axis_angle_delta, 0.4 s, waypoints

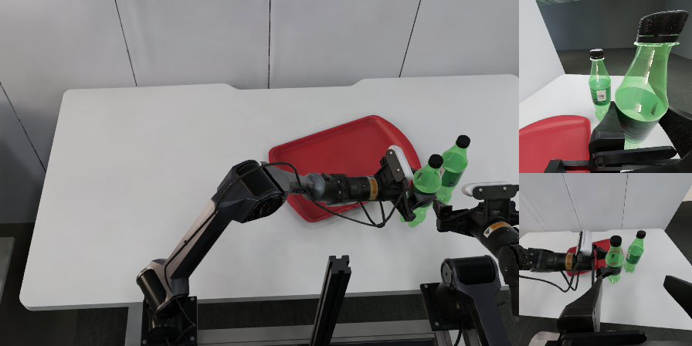R 111 -304 275, 85 6 -53, 4 -100 -4, 99. L 228 -278 172, 15 -96 -23, -99 -15 -2, 60. Camera -469 153 1216, 59 -5 -81, -7 -100 0

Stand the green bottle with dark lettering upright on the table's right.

right position: 0.0 0.0 0.0
left position: 0.0 0.0 -2.5; rotation: -0.41 0.90 0.17 0.4; gripper: 4.5
